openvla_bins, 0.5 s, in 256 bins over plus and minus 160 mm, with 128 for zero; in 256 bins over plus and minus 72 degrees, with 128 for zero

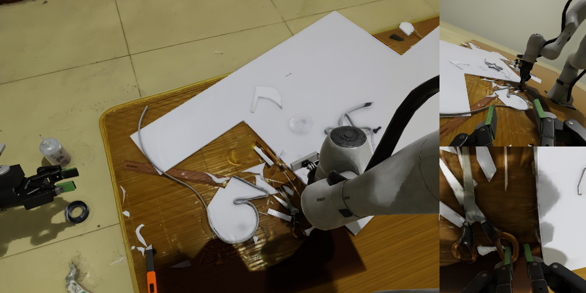R 286 192 935, 9 62 78, 85 -45 26, 20. L -352 78 803, 97 -21 10, 19 48 -86, 55. Camera 936, 0 -51 -86

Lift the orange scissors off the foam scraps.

128 132 134 128 128 128 58 128 128 128 128 128 128 160
